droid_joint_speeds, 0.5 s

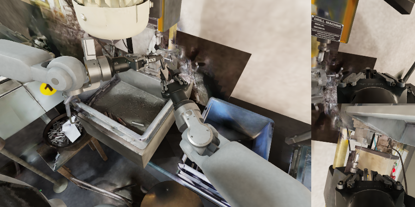R joints -152 -49 91 105 -112 -27 -16, 577 62 417, 58 81 7, -78 57 -26, 23. L joints 143 24 -96 -128 -106 -16 -35, 578 88 463, 91 -41 -10, -37 -89 28, 10. Camera 179 -199 774, 52 40 -75, 61 -80 0

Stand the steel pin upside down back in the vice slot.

[-0.01, -0.03, 0.02, -0.03, 0.00, 0.01, -0.01, 1.00, 0.00, 0.00, 0.00, 0.00, 0.00, 0.00, 0.00, 1.00]
